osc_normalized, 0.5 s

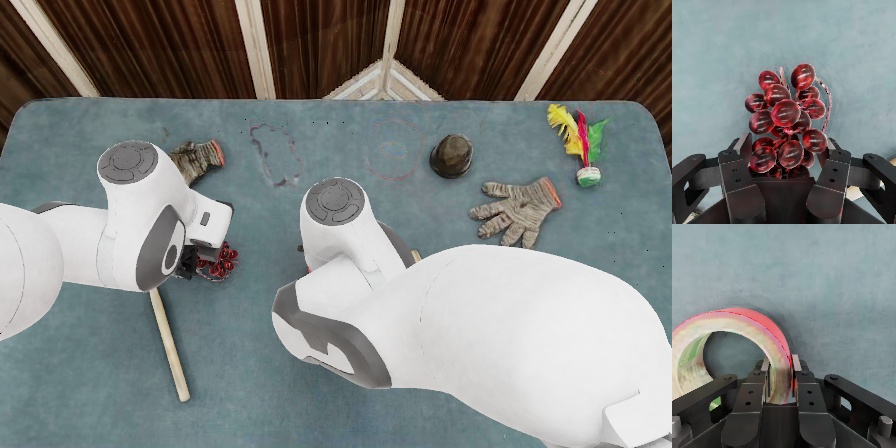R 440 -3 40, -2 0 -100, -100 -3 2, 16. L 477 245 42, 0 0 -100, -99 15 0, 57. Camera 218 -18 852, 38 2 -92, 8 -100 1

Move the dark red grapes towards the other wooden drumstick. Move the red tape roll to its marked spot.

[-0.003, -0.001, -0.052, 0.000, 0.000, 0.000, 1.00, -0.001, -0.001, -0.063, -0.007, -0.005, 0.002, 0.59]
